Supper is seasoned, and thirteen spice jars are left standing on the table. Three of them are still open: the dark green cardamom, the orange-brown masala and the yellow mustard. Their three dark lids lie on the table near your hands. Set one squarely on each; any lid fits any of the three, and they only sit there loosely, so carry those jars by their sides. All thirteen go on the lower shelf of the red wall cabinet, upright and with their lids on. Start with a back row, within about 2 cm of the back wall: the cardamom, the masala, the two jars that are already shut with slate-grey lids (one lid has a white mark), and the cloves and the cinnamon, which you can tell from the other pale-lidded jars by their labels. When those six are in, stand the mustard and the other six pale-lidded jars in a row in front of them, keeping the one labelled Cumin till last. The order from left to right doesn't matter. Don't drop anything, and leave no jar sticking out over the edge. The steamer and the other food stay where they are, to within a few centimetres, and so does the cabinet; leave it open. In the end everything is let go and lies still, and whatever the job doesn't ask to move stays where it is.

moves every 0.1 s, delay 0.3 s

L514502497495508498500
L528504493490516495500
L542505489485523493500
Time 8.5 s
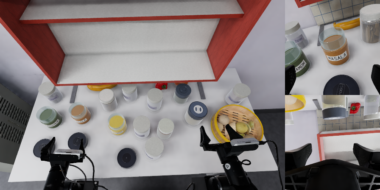C559 R567654303490518598401493492100 L418663294492535593597526499100

L547504486482527493500
L551504483481529494500
L553504482482530494500
L552504481484529497500
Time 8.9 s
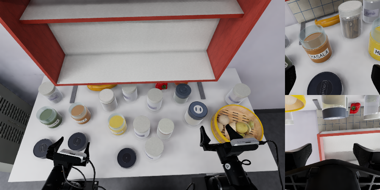C559 R567654303490518598401493492100 L428665292511544589596520478100

L552503480486528497500
L548500482489524498500
L545497485492521497500
L530495492496513497500
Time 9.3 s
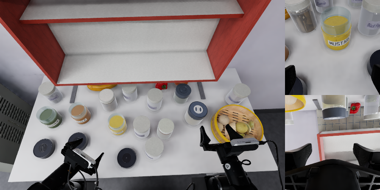C559 R567654303490518598401493492100 L445668286541560569582508444100

L516494497499506497500
L507494501
L505494502
L504494502
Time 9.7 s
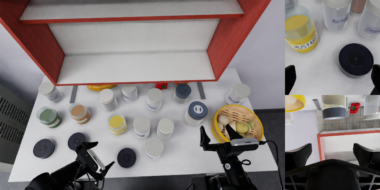C559 R567654303490518598401493492100 L457669282555565552568500427100

L504494502
L503495502
L502497501
hold
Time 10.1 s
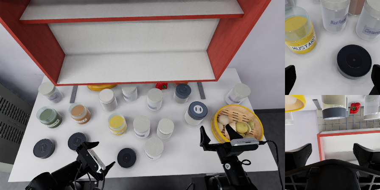C559 R567654303490518598401493492100 L457669282556565552568499427100

hold
hold
hold
L507510491495506506500
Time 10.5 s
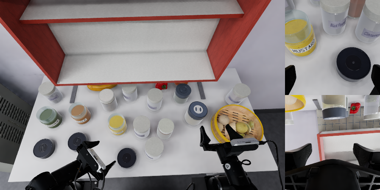C559 R567654303490518598401493492100 L458668282557564552568499427100

L514519483491512512500
L519528480489516515500
L520532481490515517500
L518530490494510512500
L517525498497506506500
L510514503
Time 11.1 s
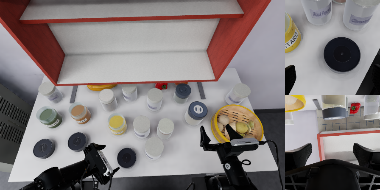C559 R567654303490518598401493492100 L462672278556573539559498419100

L504508502
L498506500
L495506499
L495506499
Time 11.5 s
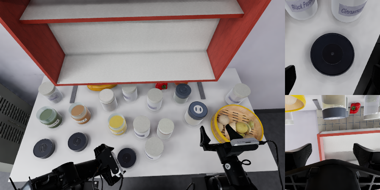C559 R567654303490518598401493492100 L469680276552580530551499414100

L495506499
L496504499
L497503499
L498501500
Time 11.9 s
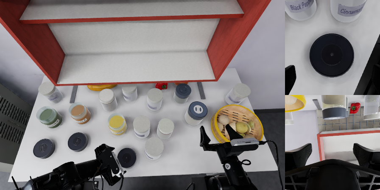C559 R567654303490518598401493492100 L469680276552580529550499414100

hold
hold
hold
hold
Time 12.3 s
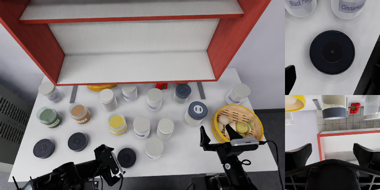C559 R567654303490518598401493492100 L468681276551581529551499414100

L507510504
L513521508
L519529511501499499500
L522529513
L520525513
L519522510
